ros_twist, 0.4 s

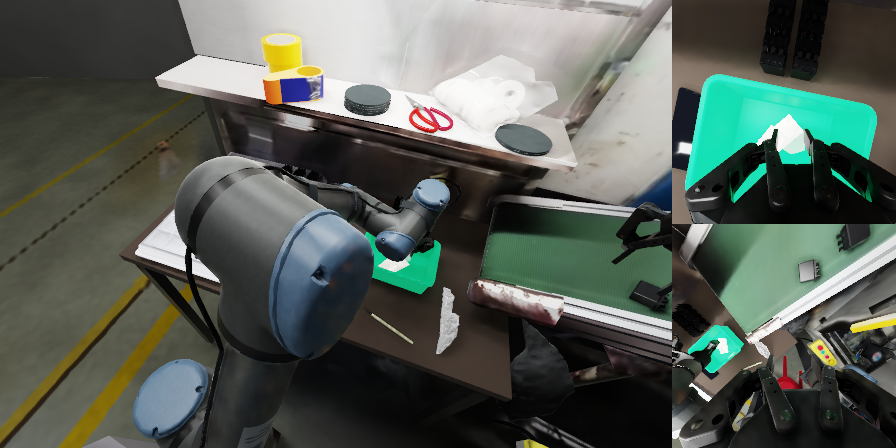R 378 -370 404, 0 0 -100, -65 -76 0, 60. L 557 -31 65, 21 3 -98, 17 -99 0, 41. Camera -6 20 778, 63 19 -75, 33 -94 3

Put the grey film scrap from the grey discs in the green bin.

right_twist: {linear: {x: 0.000, y: 0.000, z: 0.000}, angular: {x: 0.00, y: 0.00, z: 0.00}}
right_gripper: {position: 0.060}
left_twist: {linear: {x: 0.003, y: -0.006, z: -0.019}, angular: {x: 0.00, y: 0.00, z: 0.00}}
left_gripper: {position: 0.001}
